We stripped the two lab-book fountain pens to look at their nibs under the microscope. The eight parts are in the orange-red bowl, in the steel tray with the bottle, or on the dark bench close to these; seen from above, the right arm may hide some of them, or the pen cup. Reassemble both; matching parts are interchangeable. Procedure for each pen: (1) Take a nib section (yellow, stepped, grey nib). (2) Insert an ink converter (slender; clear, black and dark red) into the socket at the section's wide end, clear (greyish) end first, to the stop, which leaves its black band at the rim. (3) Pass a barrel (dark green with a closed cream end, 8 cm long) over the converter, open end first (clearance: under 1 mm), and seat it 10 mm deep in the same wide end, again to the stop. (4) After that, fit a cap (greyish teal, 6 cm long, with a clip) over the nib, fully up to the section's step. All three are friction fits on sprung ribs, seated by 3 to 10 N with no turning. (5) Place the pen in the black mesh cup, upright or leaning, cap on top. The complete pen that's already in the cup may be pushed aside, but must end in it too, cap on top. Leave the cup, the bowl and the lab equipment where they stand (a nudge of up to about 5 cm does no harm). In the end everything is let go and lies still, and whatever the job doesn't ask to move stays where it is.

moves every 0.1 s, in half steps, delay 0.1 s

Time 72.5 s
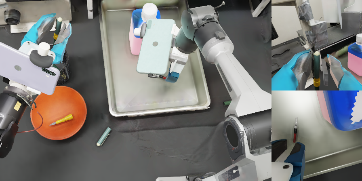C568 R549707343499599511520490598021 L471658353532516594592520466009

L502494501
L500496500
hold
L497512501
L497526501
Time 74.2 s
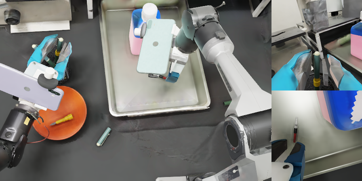C568 R549707343499599511520490597021 L469681353530514594592521468009

L495506497500498500519
L492508498500498500519
L495508497498498499514
L496512496
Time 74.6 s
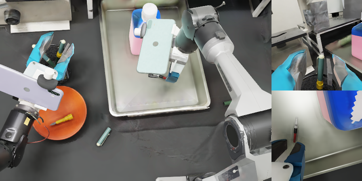C568 R549707343499599511520490597021 L469680353529512595593521469026

L496512496
L497510496
L498508499
L498504499
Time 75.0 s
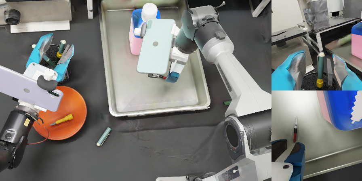C568 R549707343499599511520490597021 L468681353529513595593521469026

L498504499
L496500489
L491492478
L486472457
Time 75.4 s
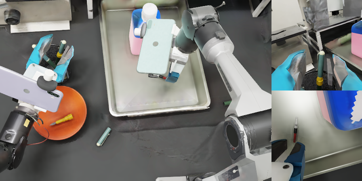C568 R549707343499599511520490597021 L468682352529514595593521469026

L483454445
L488454447494500490493
L492466458488498483493
L497492470478496473495
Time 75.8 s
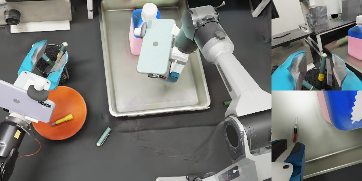C568 R549707343499599511520490597021 L466675344529514595593519469022

L502508479472496466500
L505512485470494461500
L507510486471492459500
L508510484472490462500
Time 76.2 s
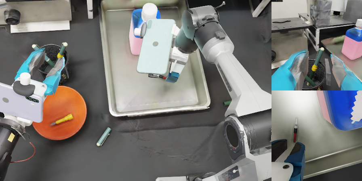C568 R549707343499599511520490597021 L465678339529524593596496471020

L505510485472490462500
L504510482472488462500
L506508483470486461500
L505508480471486463500
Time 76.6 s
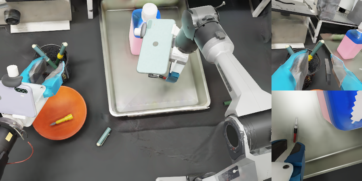C568 R549707343499599511520490597021 L466682336528534590594472481020

L505508480471484463500
L504510479470480462500
L504510479470480462500
L504508479470478462500
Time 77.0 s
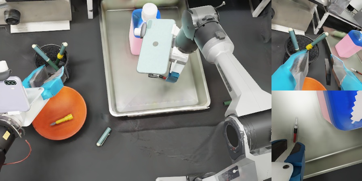C568 R549707343499599511520490597021 L466685332528544585588452496020

L500508478470476465500
L497508479471476468500
L497508479470474470500
L497508479470474470500
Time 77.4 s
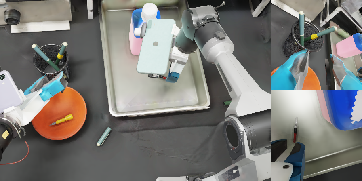C568 R549707343499599511520490597021 L467689328527554580577438516020

L498508477470472470500
L498508477470472471500
L499508475470472471500
L498508477470470471500
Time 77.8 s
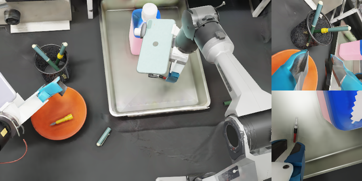C568 R549707343499599511520490597021 L466691324524563574562432539020

L499510475469470473500
L501512476469468473500
L501514476467466472500
L501514476466464474500
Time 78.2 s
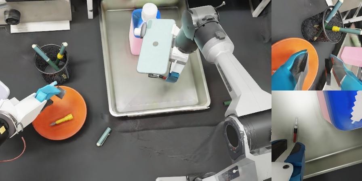C568 R549707343499599511520490597021 L466693320522572566545432558020

L501514476467464477500
L501512476467464477500
L499514475468464479500
L499514475467462481500
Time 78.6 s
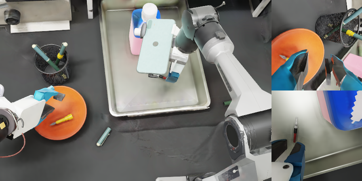C568 R549707343499599511520490597021 L466696316519580557524440576020

L501512476467462481500
L501512476466460483500
L501512476468462484500
L501512476467460486500
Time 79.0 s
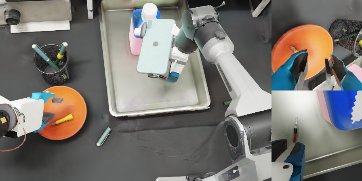C568 R549707343499599511520490597021 L465698312516588546502453588020

L503512477466460488500
L502512479468460488500
L504510479469464491500
L504508482477472493500
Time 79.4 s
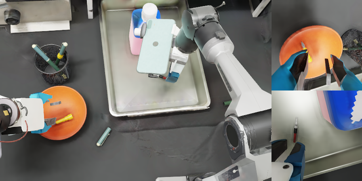C568 R549707343499599511520490597021 L465700308513593533480470593020

L504506484478472496500
L504508482478470496500
L505506485479474496500
L504504487481480497500
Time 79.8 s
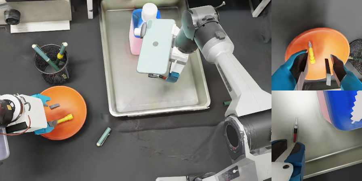C568 R549707343499599511520490597021 L465702306511596524465482592020

L504502488486484497500
L504500493490488497500
L503500495494492499500
hold
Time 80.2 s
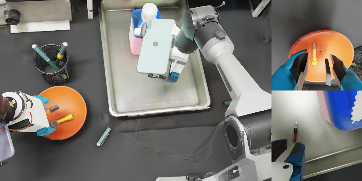C568 R549707343499599511520490597021 L465702304511598518458488590020

hold
hold
hold
hold
